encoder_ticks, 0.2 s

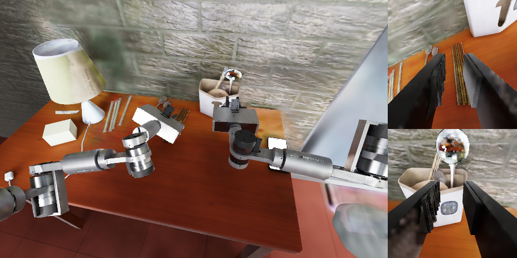R joints -26 84 31 -80 -32 80 87, 739 -68 161, 99 2 -15, 2 -100 -1, 28. L joints 35 84 -38 -98 14 92 -48, 663 160 137, 84 -5 -55, -29 -89 -36, 22. Base. Head 6 48. Camera 174 4 621, 66 9 -74, 11 -99 -2
1756,3000,2400,1140,1689,2956,3043,28,2442,3001,1620,937,2202,3091,1496,22,0,0,2048,2116,2593

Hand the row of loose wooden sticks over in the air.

1756,3000,2400,1140,1689,2956,3043,28,2528,2918,1512,941,2122,3025,1444,21,0,0,2048,2114,2593
